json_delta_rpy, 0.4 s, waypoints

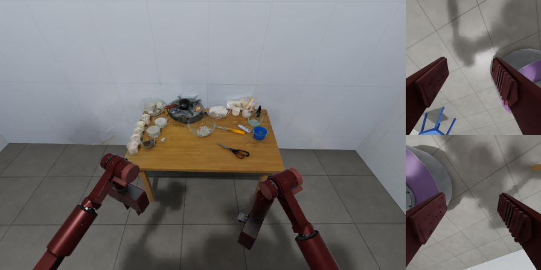R 448 -171 145, 0 0 -100, 84 -54 0, 57. L 542 278 144, -1 0 -100, -44 -90 0, 49. Base. Camera 181 -1 892, 73 0 -69, 0 -100 0

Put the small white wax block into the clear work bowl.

{"right": {"position": {"x": 0.0, "y": -0.1, "z": -0.1}, "grip": 0.61}, "left": {"position": {"x": -0.1, "y": 0.0, "z": -0.1}}, "base": {"forward": 18.8, "left": -0.6, "turn_left": 0.0}}
